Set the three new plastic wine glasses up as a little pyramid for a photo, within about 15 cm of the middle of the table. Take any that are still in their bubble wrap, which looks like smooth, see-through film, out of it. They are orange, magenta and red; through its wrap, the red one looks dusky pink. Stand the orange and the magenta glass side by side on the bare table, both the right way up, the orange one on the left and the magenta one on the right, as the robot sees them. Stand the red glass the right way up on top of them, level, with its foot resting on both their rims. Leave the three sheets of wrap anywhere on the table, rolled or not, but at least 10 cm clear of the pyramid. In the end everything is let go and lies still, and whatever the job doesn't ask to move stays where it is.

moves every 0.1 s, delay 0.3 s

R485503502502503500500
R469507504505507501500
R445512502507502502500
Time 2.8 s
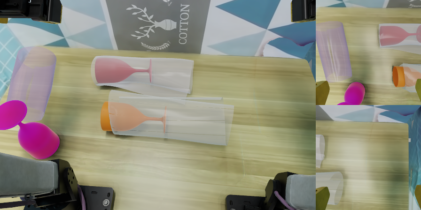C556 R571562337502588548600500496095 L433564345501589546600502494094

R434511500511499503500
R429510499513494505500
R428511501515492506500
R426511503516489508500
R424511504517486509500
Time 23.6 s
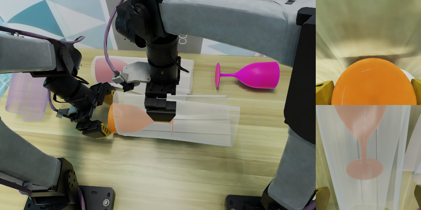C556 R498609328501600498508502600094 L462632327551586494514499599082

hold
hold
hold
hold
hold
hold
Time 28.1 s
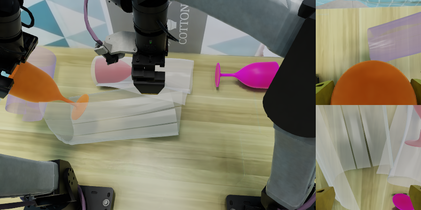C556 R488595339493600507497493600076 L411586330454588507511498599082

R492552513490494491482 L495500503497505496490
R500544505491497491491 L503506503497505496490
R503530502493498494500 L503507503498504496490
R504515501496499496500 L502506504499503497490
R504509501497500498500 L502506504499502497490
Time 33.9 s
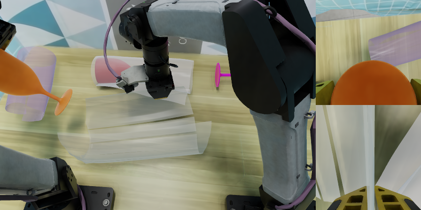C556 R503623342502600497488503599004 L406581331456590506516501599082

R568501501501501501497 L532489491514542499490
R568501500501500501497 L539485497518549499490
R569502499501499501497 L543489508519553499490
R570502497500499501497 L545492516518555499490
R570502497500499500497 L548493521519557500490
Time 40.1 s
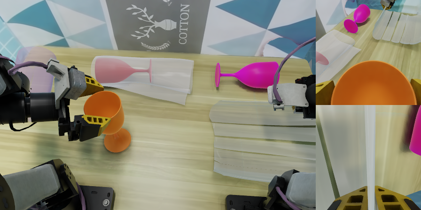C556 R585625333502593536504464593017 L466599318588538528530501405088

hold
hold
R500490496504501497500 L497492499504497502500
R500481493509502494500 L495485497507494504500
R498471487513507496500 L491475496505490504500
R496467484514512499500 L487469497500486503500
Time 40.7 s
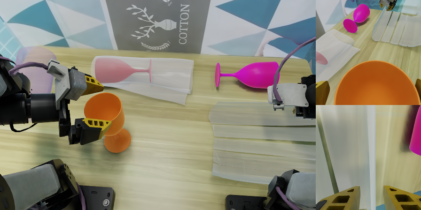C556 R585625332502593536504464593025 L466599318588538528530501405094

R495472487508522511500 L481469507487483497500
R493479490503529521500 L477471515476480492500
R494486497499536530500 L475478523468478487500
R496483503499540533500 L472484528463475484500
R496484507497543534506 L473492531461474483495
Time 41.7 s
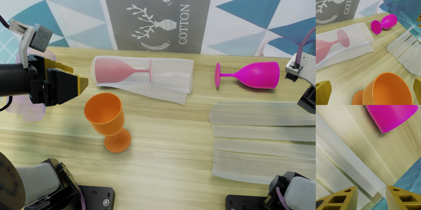C556 R583609329498591542572472564035 L452586331577546544564451440086

R493492513489547531512 L479510542462473485491
R493493514488547531508 L479511543463473485494
R492494515486547530512 L479514545463473485492
R491495516485547529509 L480516545463473485494
R490496518484547528513 L482519546463473485491
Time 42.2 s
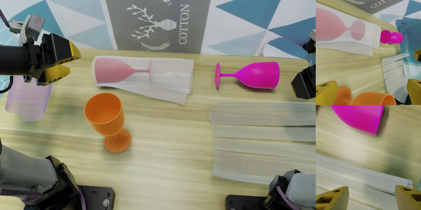C556 R583607334485593535599512510057 L445592345574553540558418501072

R490497519483547527508 L483521547463473485494
R490498520482547526512 L484524548464474486491
R490500521480546525509 L485526550464474486493
R489501522479546524514 L488531550466475487500
R489503524478546523509 L490533550469477488500
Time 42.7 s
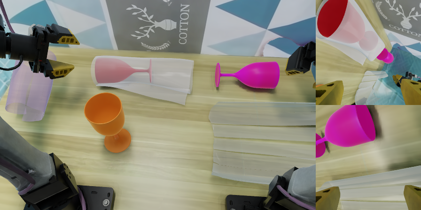C556 R582607340475592529583536457075 L441600359574557535535422553060

R488506526476546522511 L494533542476483491500
R489508528475546521506 L497531536482488493500
R489513532476543519500 L497519523490492497500
R489517533476540517500 L497507515496495499500
R488520532480531513500 L495500510500497501500
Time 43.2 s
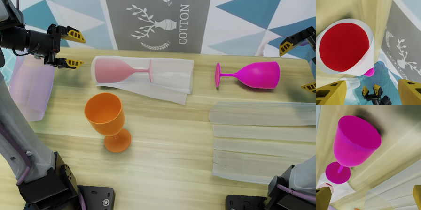C556 R580609350464591521537535414093 L440614375576558529508447585056

R489521530484522510500 L495498509
R491514519489514506500 L495498508502499502500
R494506511494508504500 L495498508503499502500
R496501505496505502500 L496499507
R497499504498502501500 L497501504
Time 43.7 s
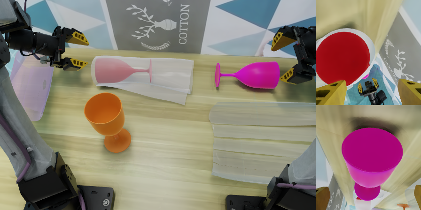C556 R577617362457589515500517401093 L440616377576558529504452588056

R497500504 L498501502
R497501503
R497502501
R497503500
R498502499
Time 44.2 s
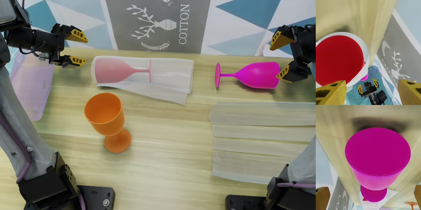C556 R577617364456589516496516401093 L439616379575559531504450586056

hold
hold
hold
hold
hold
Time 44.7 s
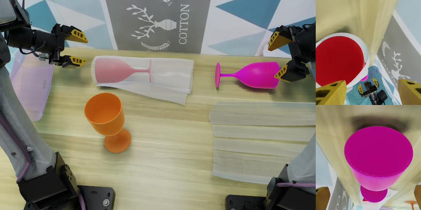C556 R576617364456589514496514401093 L439616379575559531504450586056

R501508499497500501500 L505508499
R501517499495500502500 L510517499
R501524498493500503500 L514522499499499500500
R500527497492501503500 L518524498
R501523497494501503500 L517519502
R501518499495501502500 L515516505
R502515500496500501500 L514515506
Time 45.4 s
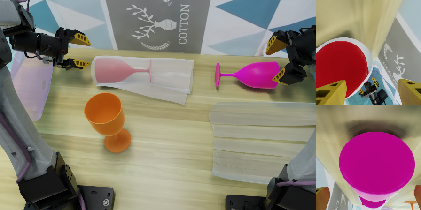C556 R576624363453588508495507400093 L442621378575559531504450587056

R502513500497500501500 L514516505
R502511499497500501500 L513515502
R501509498 L511513501
R502505499 L507509499
R501503499 L505507498
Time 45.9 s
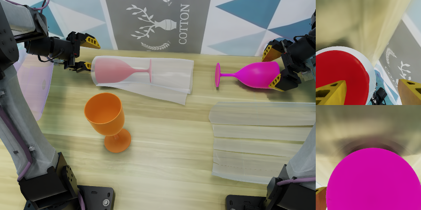C556 R576630363451587503495501400093 L448625381574559531504449586056

R502502499499500500493 L503506496
R501502499499500500493 L504506495
R501502498 L504506494
R501503497 L504506494
R501503497 L503505495
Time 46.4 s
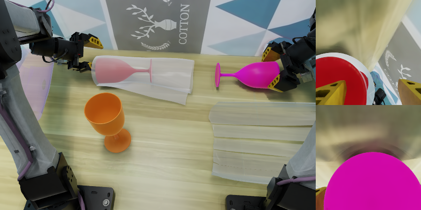C556 R576631364451587503495501400087 L448626383574559533503449586056

R501502497 L502502497
R501502497499500500481
R501501498499500500481
R501501498499501500487
R500501498499500500487
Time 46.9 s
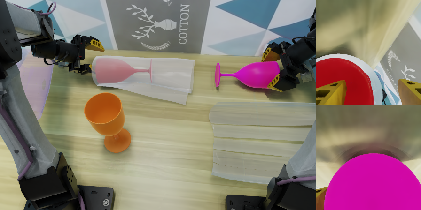C556 R576631363451587503495500400082 L449627381574559531503450587056

R500501498500500500487
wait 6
R498488495498499501490
R497476492497498501490
R493458496506490500490
R491441505518482499490
R485430512531473498490
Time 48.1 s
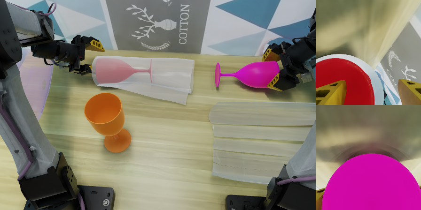C556 R575630361449586499496497400082 L449628381574559531503450587056

R477422516539468497490
R468425515543464497490
R463433514544462498490
R459443509543461498490
R458450508543461498490
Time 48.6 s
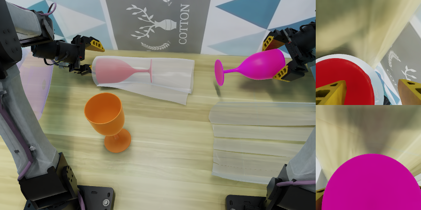C556 R569611363451586511528527408082 L449628381574559531503450587056

R455452505545461498490
R453450504546461498490
R450449500548461498490
R448449497548460499490
R445452491548460499490
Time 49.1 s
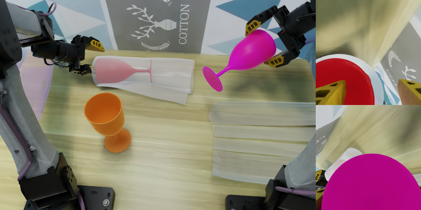C556 R555599361445581520561555443082 L449628381574559531503450587056

R444454487548461499490
R443458481549461500490
R444459477549461500490
R444462474549461500490
R444465471550461501490
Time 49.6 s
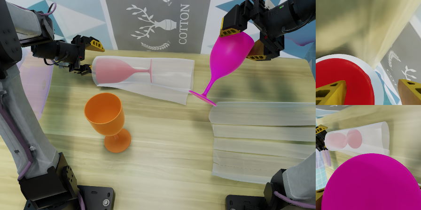C556 R535590351436572525575566505082 L449628381574559531503450587056

R444472467550461501490
R445476465550462502490
R445482466551463502490
R445486468551463503490
R447496473547467505490
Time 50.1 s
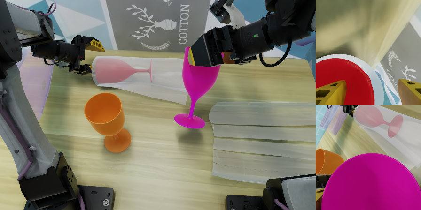C556 R512588332425562520555544571082 L449628381574559531503450587056

R450503479543471506490
R457507489534479506490
R461505497527485507490
R466498507521492508490
R470496511516495508490
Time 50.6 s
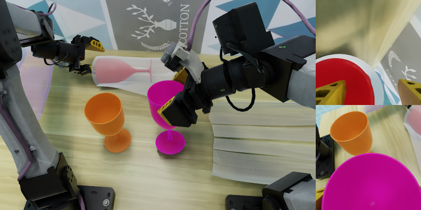C556 R495600315419558507519515597082 L449628381574559531503450587056

R477494511513498507490
R485499508508499505490
R491499506506500504490
R494498505504501503490
R496498504503501502490
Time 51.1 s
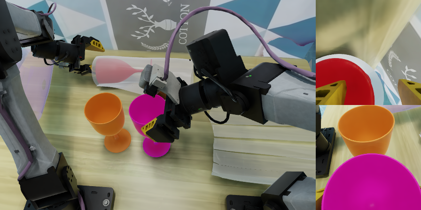C556 R487603315416555507511504599082 L449628381574559531503450587056

R496498503
R496498503
R497498503
R497498503
R498498502
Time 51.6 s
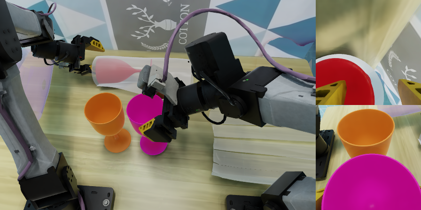C556 R486603315415553508511502599082 L449628381574559531503450587056

R499498502
R499498502
R499498501
R499498501501500500514
R500498501501500500514
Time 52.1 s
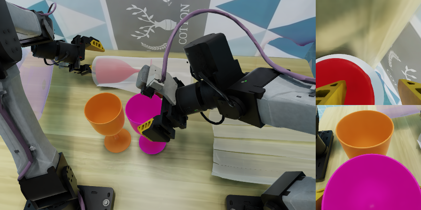C556 R486603315415553508511502599082 L449628381574559531503450587056

R500498501501500500511
R499495499
R498494499
R498494499
R503485497503499504500
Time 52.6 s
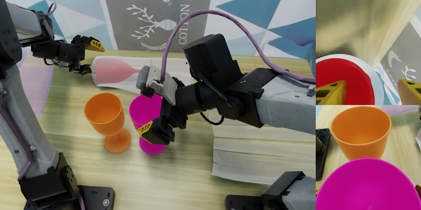C556 R486604316416554510513501599094 L449628381574559531503450587056

R508476494506499506500
R515467493506497506500
R520464492504494505500
R527466506502494503493
R530463518504493503493
R535473533505494503480
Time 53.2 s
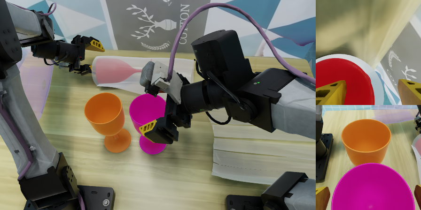C556 R490597315414550512512497599094 L449628381574559531503450587056

R538487540505494502483
R541509547505494499479
R541520550507494498487
R540527552512493495484
R539531554516493492490
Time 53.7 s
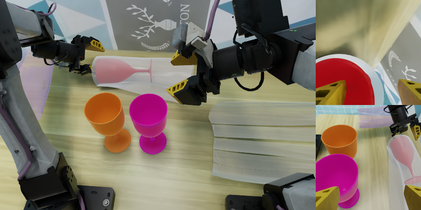C556 R506590333414549516514492599065 L449628381574559531503450587056

R537533554518492490494
R536536555518493489500
R535540553515494490500
R535543551512496491500
R530538544509498493500
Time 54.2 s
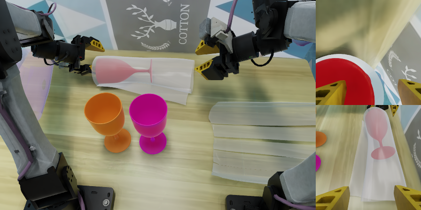C556 R522605356419555520509477597049 L449628381574559531503450587056

R526532538506499495500
R516517523504499498500
R509506513503499499500
R505500505
R504499504
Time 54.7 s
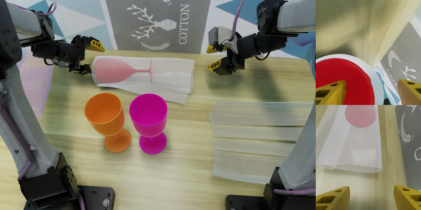C556 R532620372423560523504469595049 L449628381574559531503450587056

R504499504
R504499503
R503501501
R502503499
R500503498
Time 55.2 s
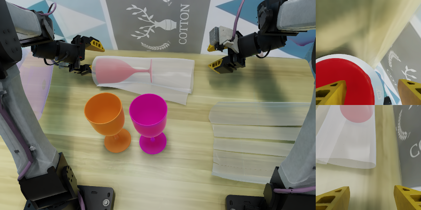C556 R533620374424560524503466594049 L449628381574559531503450587056

R500502498
hold
hold
hold
hold
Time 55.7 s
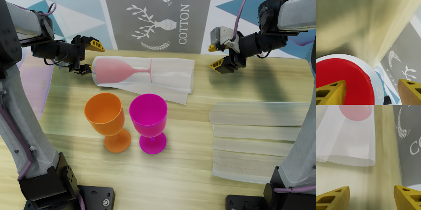C556 R533621373424560523503467594049 L449628381574559531503450587056

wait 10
R493506504501502496500 L500500501500500500495
R487514508501504491500 L500500501500500500495
R484521512502506487495 L500500500500500500495
R481526511501506484495 L500500501500500501495
R488522509501506487495 L500500501500500501495
R492520510501507488500 L500500501500500500495
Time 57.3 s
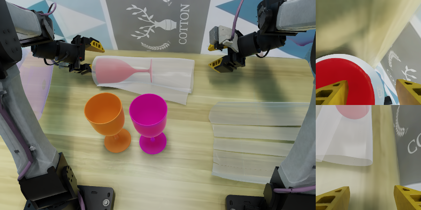C556 R530623375428564525503466594045 L449628381574559531503450587049

R495520509501507489500 L499500500500500500495
R494520507500506490500 L499500501500500501495
R491519505500504493500 L499500501500500501495
R492518503499504495500 L499500501500500500495
R493516502499504496500 L499500501501500500495
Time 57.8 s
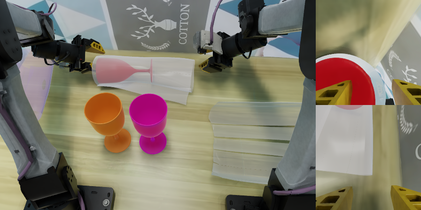C556 R526627378436571529503464593042 L449628381574559531503451587041

R495513501499503496500 L499499501501500500495
R494512500499502496500 L499499501501500500495
R493512500499502497500 L499500501501500500495
R492512501500502497500 L499500501501500500495
R493511501500502497500 L499500501501500500495
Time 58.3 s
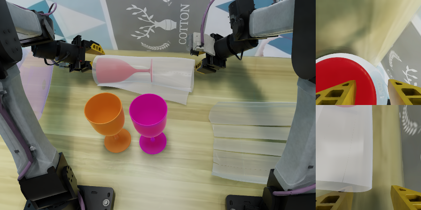C556 R523629379438573530503465593042 L449628381574559531503451587032

R495510501500502497500 L499499501501500500495
R496509500 L500499501500500500495
R497509499500502498495 L500500501500500500495
R497508499500501498495 L500500501500500500495
R497509499500501498495 L499500501500500500495
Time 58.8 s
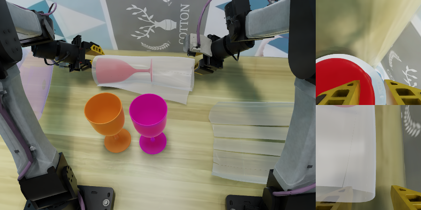C556 R522630379439573530504465594042 L449628381574559531503451587024

R498508499500501498495 L500500501500500500495
R499506499500501499495 L500500500500500500495
R500503500500501499495 L500500500500500500495
R501500501500501499495 L500500500500500500495
R501500501500500500495 L500500500500500500495
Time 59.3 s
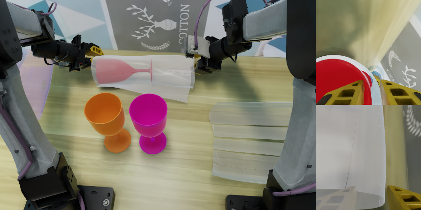C556 R520632379440574530504465594032 L449627381574559531504450587015

R501500500500500500495 L500500500500500500495
R500499500500500500495 L500500500500500500495
R500499500500500500495 L500500500500500500495
R500499500500500500495 L500501500500500500495
R500499500500500500495 L500501500500500500495
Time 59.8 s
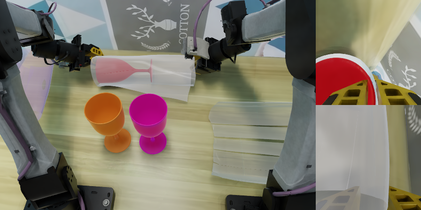C556 R521633379441574531504465593023 L449627381574559531503450587007

R500499500500500500495 L500501500500500500495
R500499500500499500495 L500501500500500500508
R500499500500499500495
R500499500500499500495
R500498501501499500495
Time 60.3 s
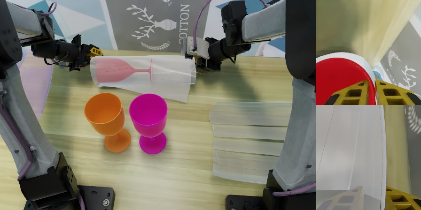C556 R521633379441574531505465594017 L449627381574559531504450587006

R500498501501499500508
R500498502
R500498502 L499502499
R500498502
R500498502
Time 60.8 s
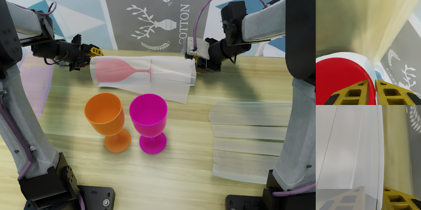C556 R521633379441575530505466594014 L449627381575559531504449586006

R500498502
R500498502 L500501499499500501508
R500498502
hold
hold
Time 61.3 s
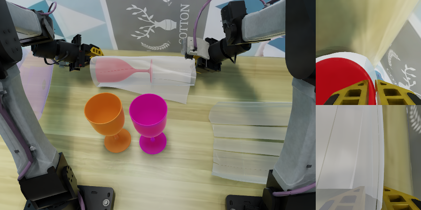C556 R521633379441575530504466594014 L449627381575559531504449586007

hold
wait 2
R499499501501500501490
hold
R499499501501500501488
R500499502502499500490 L500502498497499500508
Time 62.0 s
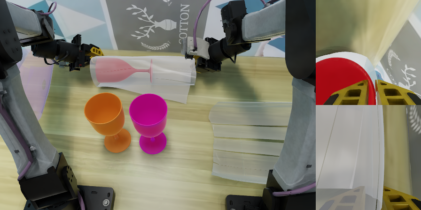C556 R521633379441575529504467594012 L449627381575558531504449586008

R500499502503499499491 L500502498497498500500
R500499502503499499491 L500502498497498500500
R503499502 L500502498497498500500
R506499502 L499502498497499500500
R512498502 L500502498
